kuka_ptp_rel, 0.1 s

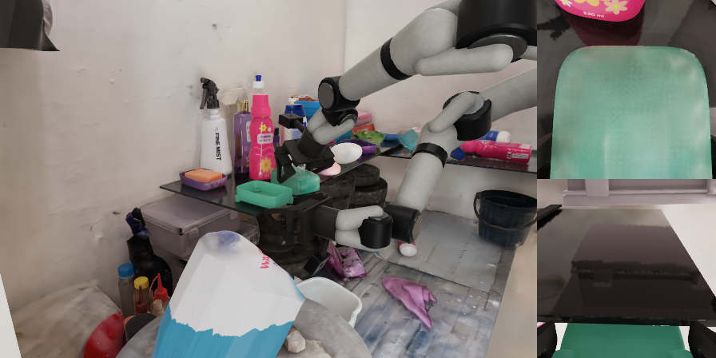R joints -72 -31 -111 -61 -92 38 -90, 477 268 283, 100 -2 0, 2 100 1, 71. L joints -103 38 -100 -81 117 31 6, 527 145 313, 54 -20 -82, -35 -94 0, 77. Camera 62 841 574, 58 -75 -31, -79 -61 0

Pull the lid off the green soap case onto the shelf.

R: PTP_REL {A1 0.08, A2 -0.10, A3 0.01, A4 0.08, A5 -0.03, A6 -0.06, A7 -0.02}
R: GRIP(65.2)
L: PTP_REL {A1 -0.47, A2 -0.32, A3 -0.71, A4 0.17, A5 0.25, A6 -0.37, A7 -0.26}
L: GRIP(61.5)
